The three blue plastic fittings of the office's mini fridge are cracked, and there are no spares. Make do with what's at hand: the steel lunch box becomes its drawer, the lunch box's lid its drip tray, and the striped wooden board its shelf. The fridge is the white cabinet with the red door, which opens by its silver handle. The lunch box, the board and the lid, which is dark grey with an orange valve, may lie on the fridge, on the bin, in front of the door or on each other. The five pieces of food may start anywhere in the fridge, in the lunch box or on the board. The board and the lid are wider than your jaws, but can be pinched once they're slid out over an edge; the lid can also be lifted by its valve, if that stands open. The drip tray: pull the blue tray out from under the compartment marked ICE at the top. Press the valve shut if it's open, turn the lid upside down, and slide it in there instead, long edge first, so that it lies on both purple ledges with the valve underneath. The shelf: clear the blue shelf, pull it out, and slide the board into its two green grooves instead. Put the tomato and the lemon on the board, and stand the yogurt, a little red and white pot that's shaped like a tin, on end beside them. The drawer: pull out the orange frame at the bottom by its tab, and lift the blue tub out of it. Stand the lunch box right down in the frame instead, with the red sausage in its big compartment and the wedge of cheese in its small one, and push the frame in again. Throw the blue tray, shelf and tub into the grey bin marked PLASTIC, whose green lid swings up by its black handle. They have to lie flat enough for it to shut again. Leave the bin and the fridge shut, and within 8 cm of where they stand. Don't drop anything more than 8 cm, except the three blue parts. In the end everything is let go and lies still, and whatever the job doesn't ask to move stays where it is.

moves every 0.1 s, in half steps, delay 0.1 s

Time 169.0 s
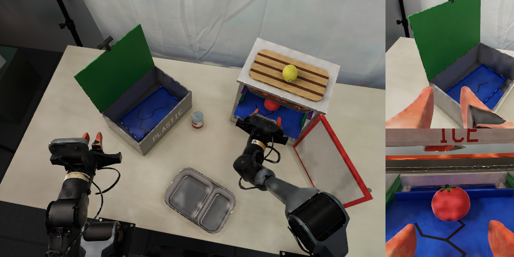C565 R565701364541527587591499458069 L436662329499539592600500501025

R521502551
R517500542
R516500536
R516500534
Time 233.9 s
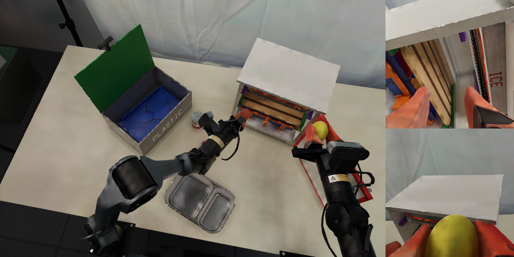C565 R579657333498515599599517499042 L540694363566511574529405487033

R464528530506498509500 L442504493502504526500
R459538531505498507500 L433508487503504528500
R449546537505500505500 L418510483504504534500
R466534526 L440510490502504524500
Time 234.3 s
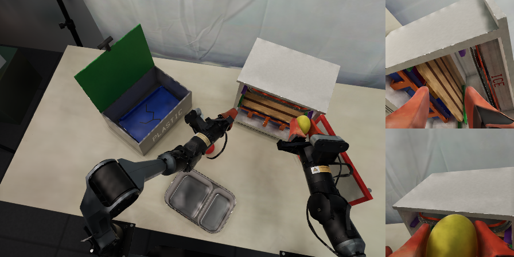C565 R572664340495514599598521502042 L529692361566517573541411484033

R474538525500506500500 L439510488502502524500
R474548529499510496500 L433512485505502528500
R467562534499512492500 L416512481505502532500
R479546522499510494500 L439512486502502524500
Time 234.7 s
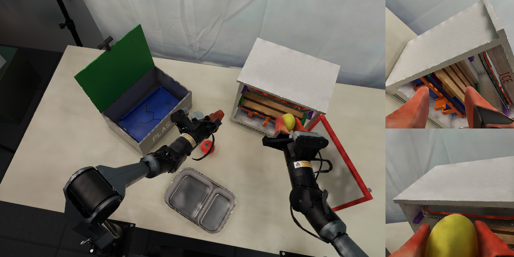C565 R566672345499515599598521498042 L518691359564523573552417480033

R482544525499512492500 L440506490502498524500
R477546532498514488500 L432502493504496526500
R470556541500516486500 L416498494505494532500
R481536530500512490500 L438504494502496524500
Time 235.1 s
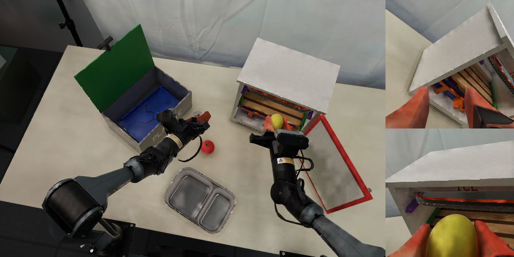C565 R562682350506517598599515491042 L507688358560527575562425477033

R481532532502512489500 L441498498504494522500
R476534540502512489500 L433490501504492524500
R469544548502514488500 L419482503506490525500
R481532533503510491500 L441492502503492520500
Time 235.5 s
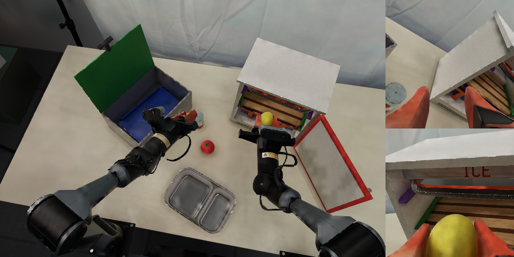C565 R557690357514517598598508485042 L496684358554530579571434476033

R483532533502508489500 L443490497503492518500
R482536541504508489500 L435486497504490522500
R480546550504510487500 L420476497504488524500
R485532535503508491500 L443488499501490516500
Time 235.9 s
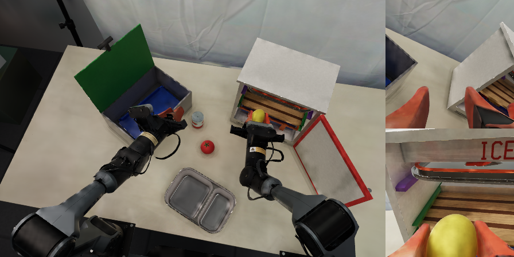C565 R554698363519515597598502480042 L486679358547531583579444476033

R499512545501504496500 L444490493499490516500
R510498561 L436484490501490518500
R515494579504502497500 L423476486502486522500
R514498559 L445486489500490514500
